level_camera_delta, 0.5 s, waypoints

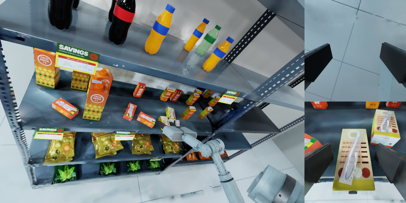R 372 586 529, -20 59 78, 97 0 25, 75. L -355 974 -267, -16 97 18, 82 3 57, 88. Base. Head -42 52. Camera 614, 30 62 73, 90 -43 0

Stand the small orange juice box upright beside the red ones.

R498488501526499506500 L500500500500500500499 B500500501
